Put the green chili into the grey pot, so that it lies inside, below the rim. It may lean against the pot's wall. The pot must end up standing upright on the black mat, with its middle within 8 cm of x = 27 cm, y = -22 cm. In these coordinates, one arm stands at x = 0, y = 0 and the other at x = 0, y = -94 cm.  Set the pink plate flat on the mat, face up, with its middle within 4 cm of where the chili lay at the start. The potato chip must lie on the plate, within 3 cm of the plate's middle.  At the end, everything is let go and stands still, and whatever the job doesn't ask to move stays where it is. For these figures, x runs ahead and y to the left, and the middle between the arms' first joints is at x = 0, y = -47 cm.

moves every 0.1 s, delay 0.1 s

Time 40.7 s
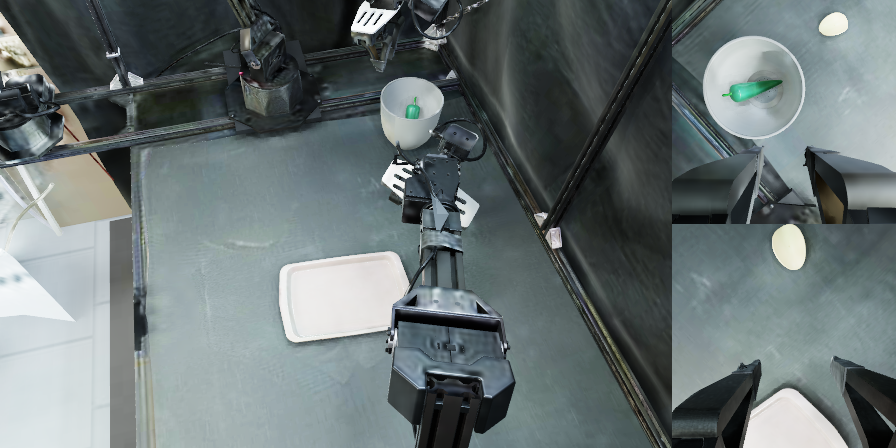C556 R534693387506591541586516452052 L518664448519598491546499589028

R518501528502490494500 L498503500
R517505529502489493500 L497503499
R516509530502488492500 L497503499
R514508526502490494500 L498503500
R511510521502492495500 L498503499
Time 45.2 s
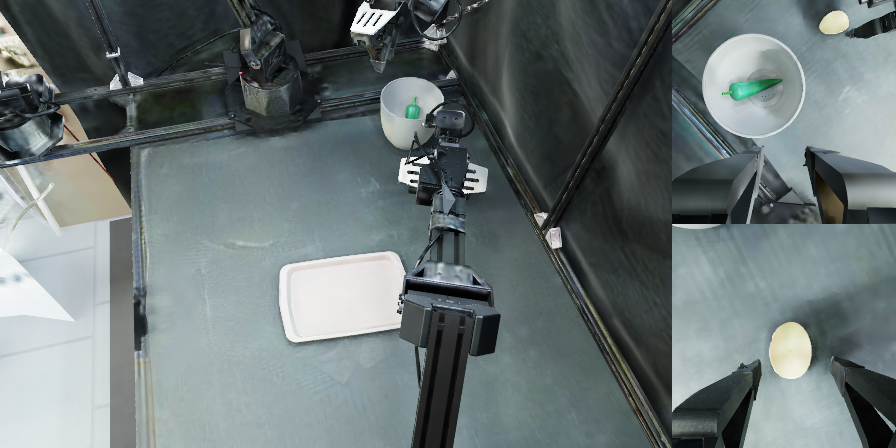C556 R545709410509588546598500481052 L518664448518598492546499589028

R500509510 L498503500
R499504508501500500495 L498503499
R499501505501500500495 L498503499
R498498503501500500494 L498503500
R498498503501500501494 L498503500
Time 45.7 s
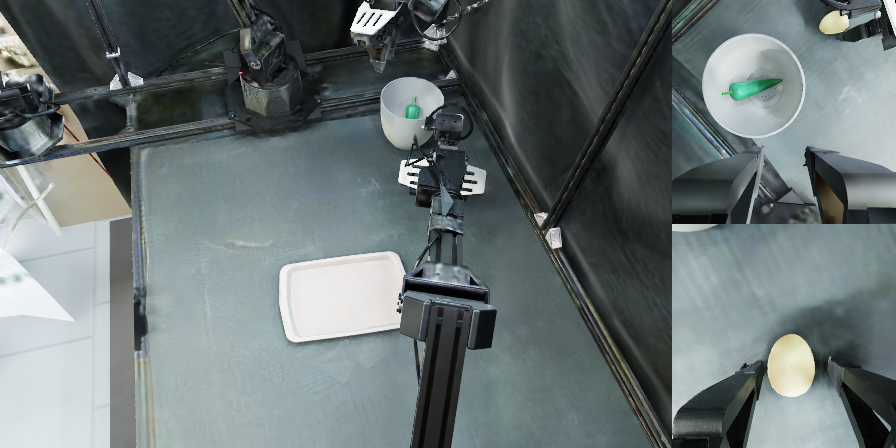C556 R545713412509588547598500481047 L518664448518598492546499589028

R498498503501500501494 L498503499
R498498503501500500494 L498503499
R498498502501500500494 L498503499
R499498503501500500494 L498503499
R498498502500500500494 L498503499
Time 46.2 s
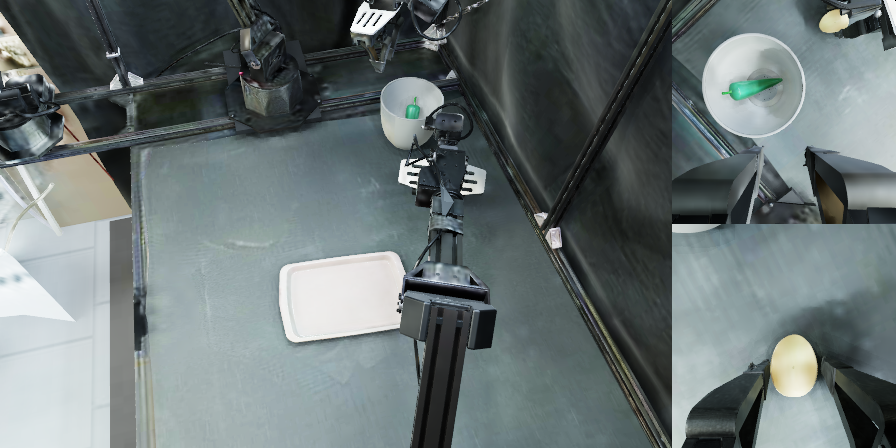C556 R545713413509588547598500481037 L518664448518598492546499589028

R498498502500500500494 L498503499
R499498503501500500494 L499502499
R498498503501500500494 L498502499
R498499502501500500495 L499502499
R498499502501500501495 L499502499
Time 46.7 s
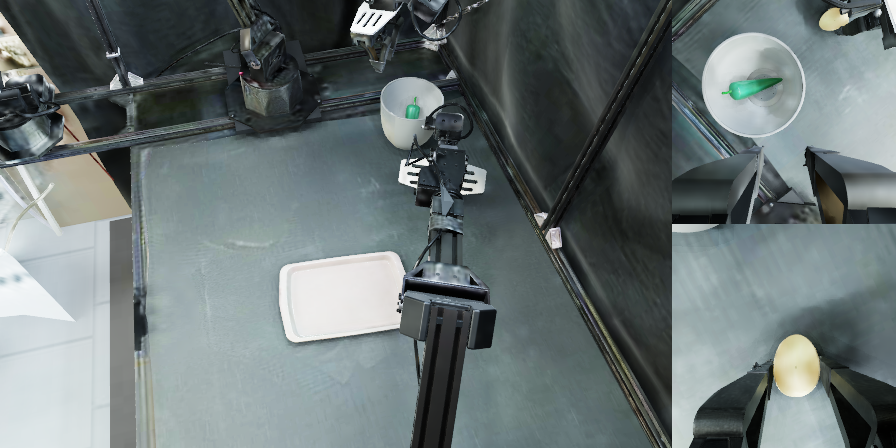C556 R545713412509588546598500481032 L518664448518598492546499589028

R497486502501500501507 L498502499
R497475501 L498502499
R488461490 L498502499
R480448481 L499502499
R472457473 L498503499
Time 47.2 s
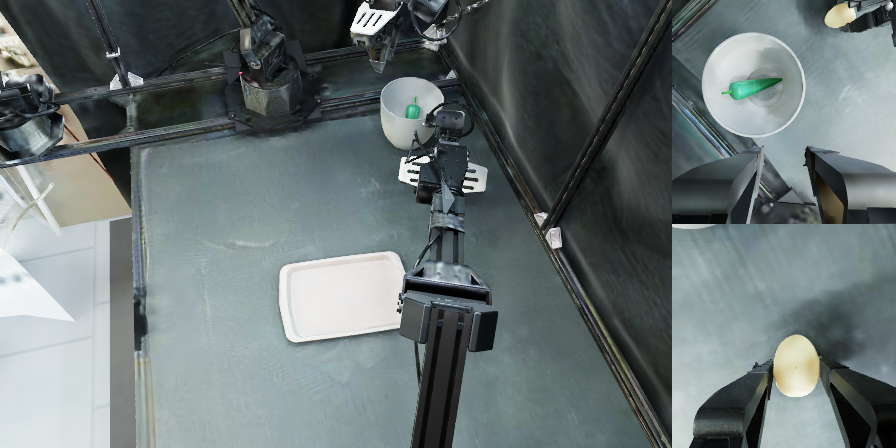C556 R544708410509589545598500481032 L518664448518598492546499589028

R467473470 L499502499
R466486469 L499502499
R468491469 L499502499
R469492468 L499502499
R470493469 L499502499
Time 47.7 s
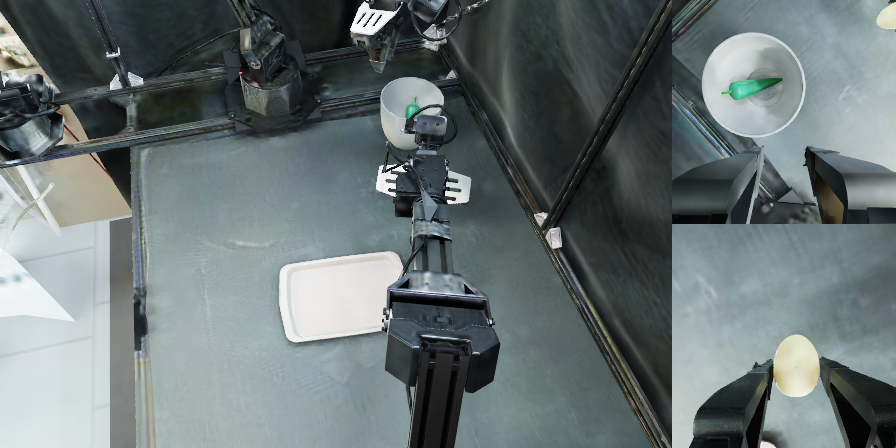C556 R533700396509588546598500481032 L518664448518598492546499589028

R470494469 L498502499
R470496468 L499502500
R470496468 L499502500
R469497467
R470497467
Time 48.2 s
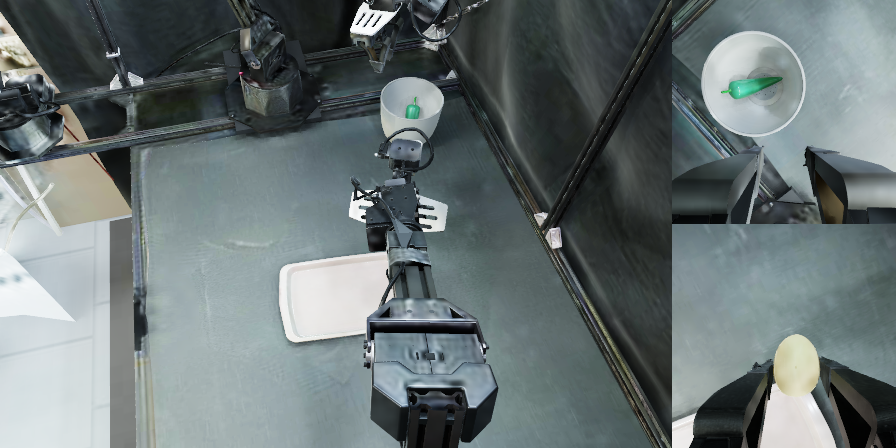C556 R522699382509588547598500480032 L518665448518598492545499589028

R470497468
R470499468
R470500467
R472501467
R480501478
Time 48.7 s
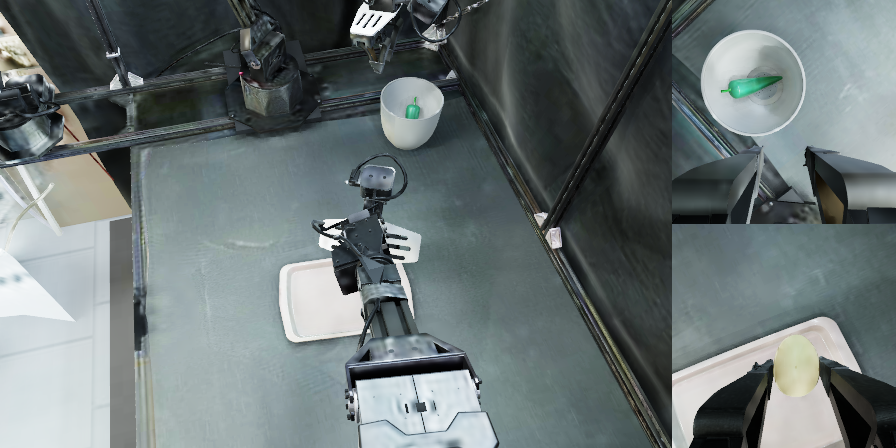C556 R510698368510588547598500480032 L518665448518598492545499589028

R484506482
R486510483
R485510483
R485510485
R488509487
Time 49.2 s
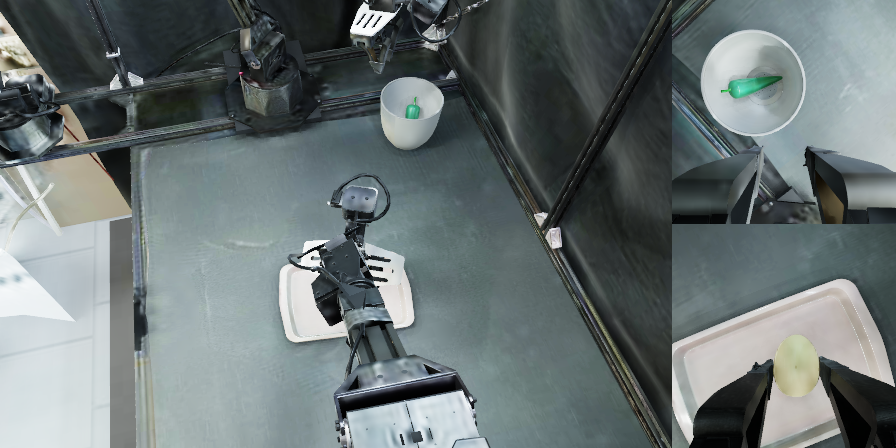C556 R504700361510587548598500480032 L518665448518598492545499589028

R492507491
R494507494
R496509495
R496511496
R496513496
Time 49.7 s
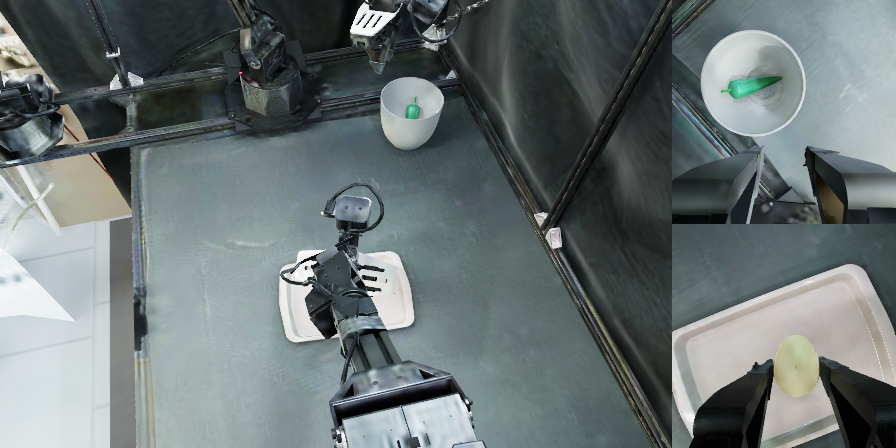C556 R502701359510587548598500480032 L518665448518598492545499589028

R496514496
R496514495
R497512495
R497510496
R497509496
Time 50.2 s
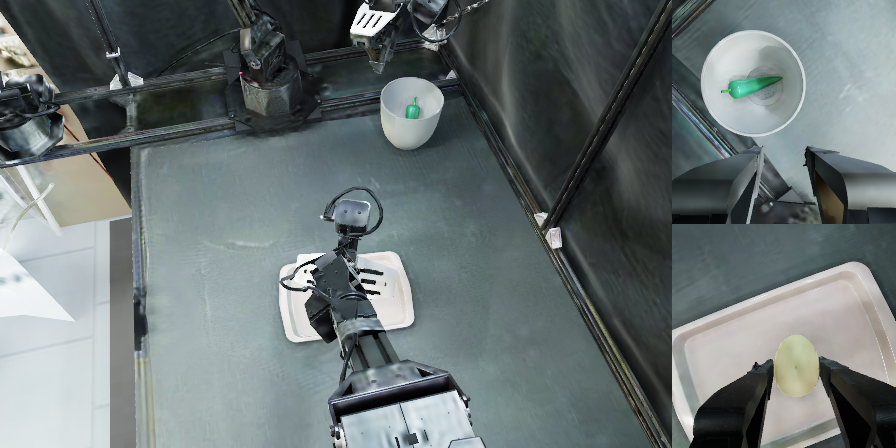C556 R502703358510587549598500480032 L518665448518598492545499589028

R497509496
R497509496
R497509496
R497509496
R498506497
R499503498
R500502499
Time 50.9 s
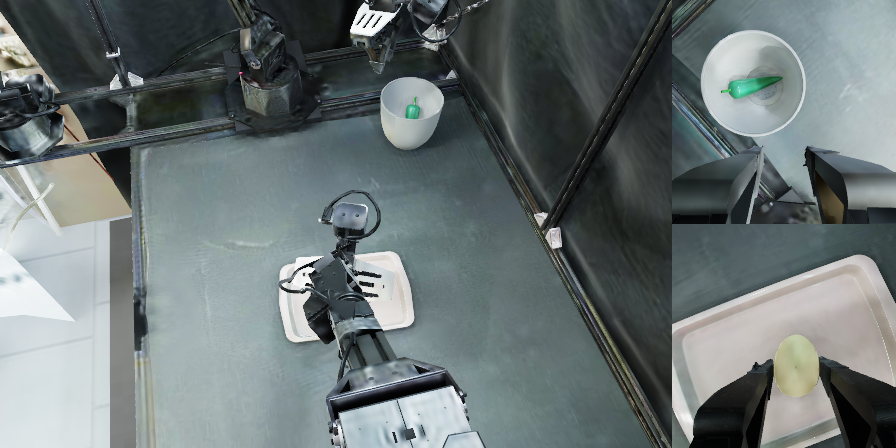C556 R501705358510587548598500481032 L518665448518598492545499589028

R499502499
R499502499
hold
R499507499500497500500
R497513499500493500500
R498516499499493499500
R499515499499495500500
R501514499
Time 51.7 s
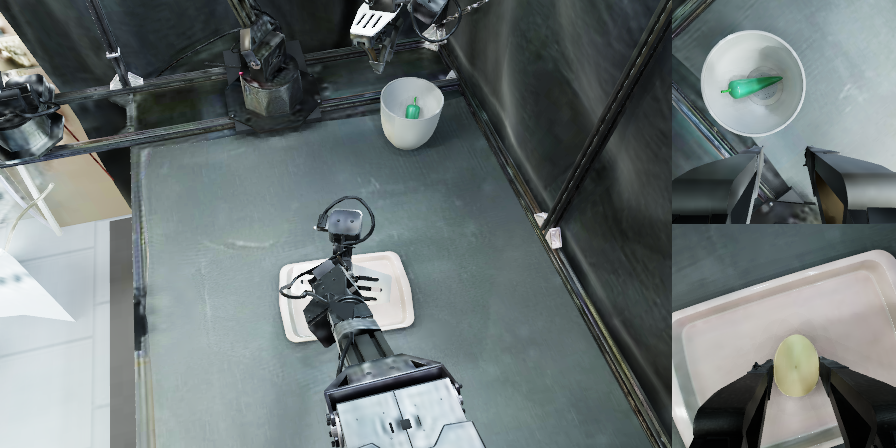C556 R500709357506587548599500487032 L518665448518598492545499589028

R501513499
R503509500500500499517
R503504500500500499517
R503502499500500499511
R503501499
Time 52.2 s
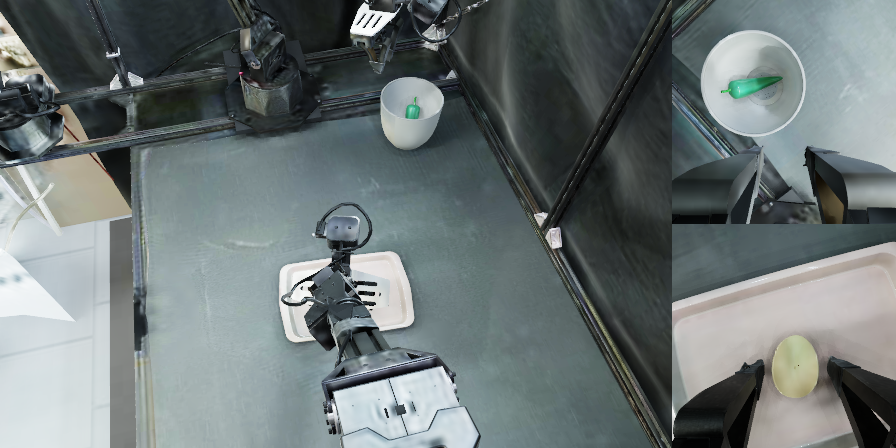C556 R499712357506587548599499489047 L518665448518598492545499589028

R502501500
hold
hold
R502486500
R502473500
R502454501
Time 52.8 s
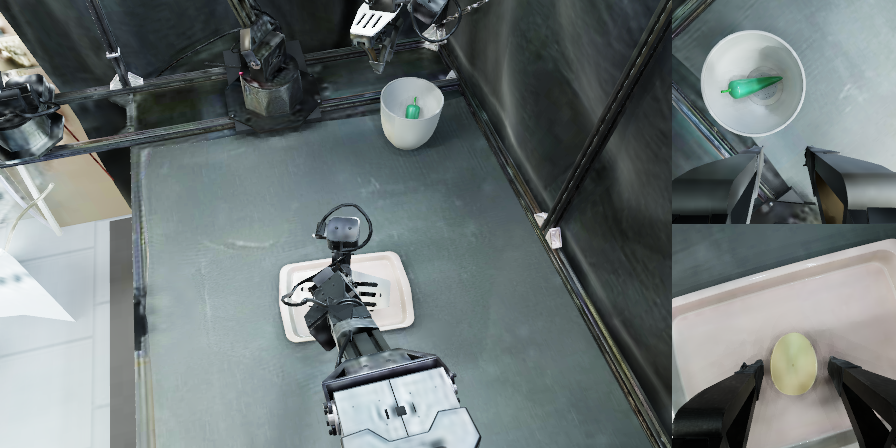C556 R500711356506588547599498490048 L518665448518598492545499589028

R501441505
R500446506503501502500
R500457505
R501474504
R501483504
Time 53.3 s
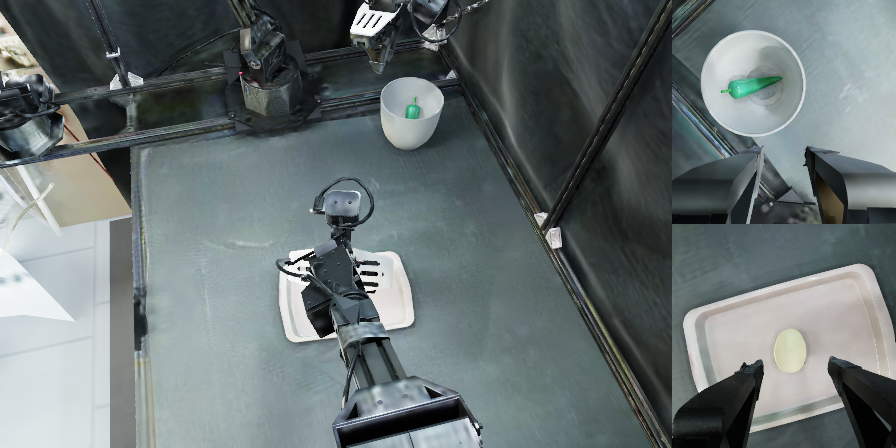C556 R499695356506588546599499490048 L518665448518598492545499589028

R501489505
R501490506
R501490505
R502490505
R501491505
R501490505
R501490505
R501491505
R501490505
R501490505
R501493504
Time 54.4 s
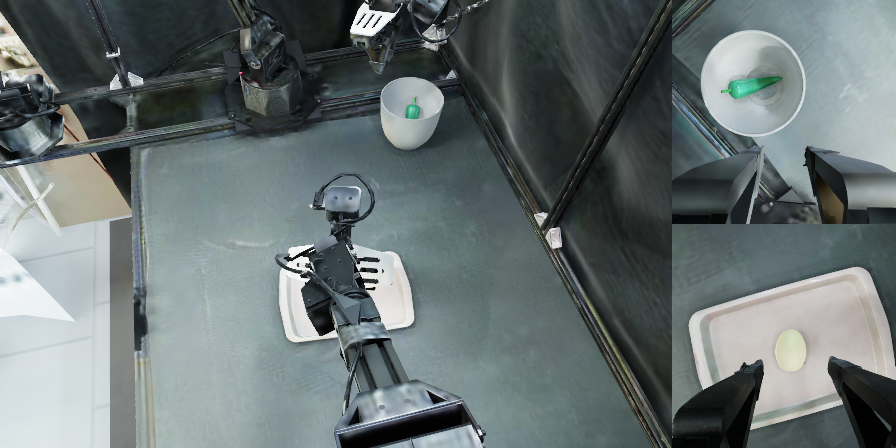C556 R499693356505588547599500489048 L518665448518598492545499589028

R502496503
R502498501
R502498501
R502499501
R501499501
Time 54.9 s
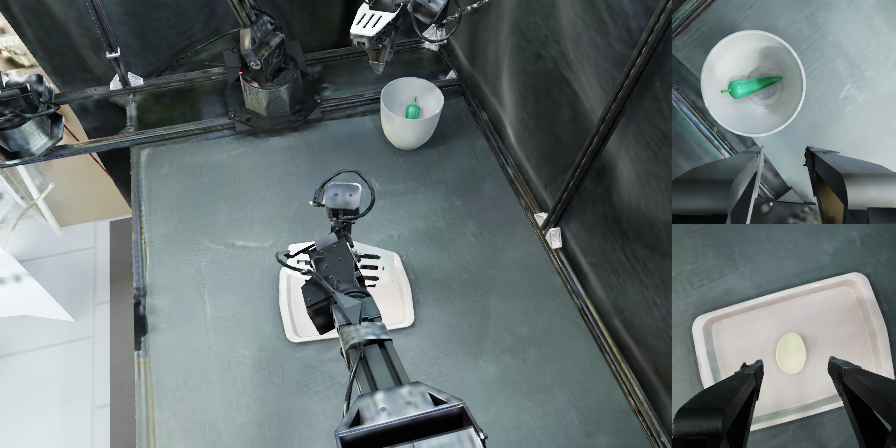C556 R499692357505588548599500490048 L518665448518598492545499589028

R501499501
R501499501
R501499501
R502499501
R501499501
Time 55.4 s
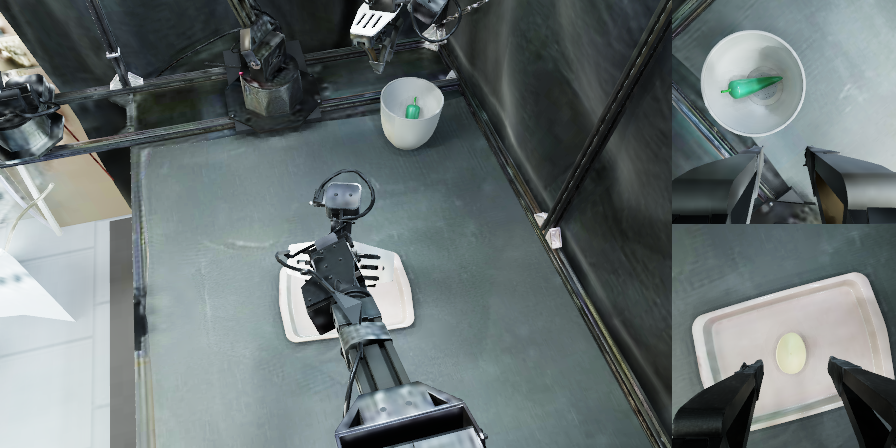C556 R499692357505588548599500490048 L518665448518598492545499589028

R502499501
R501499501
hold
hold
hold
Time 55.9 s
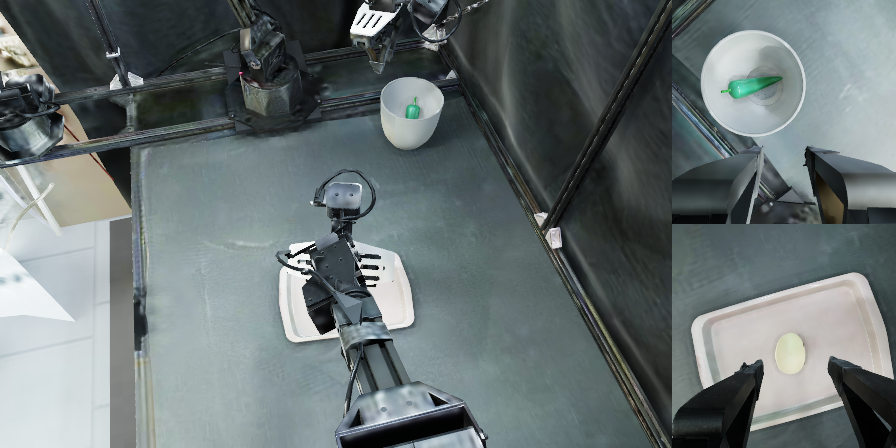C556 R499692357505588548599500489048 L518665448518598492545499589028

done
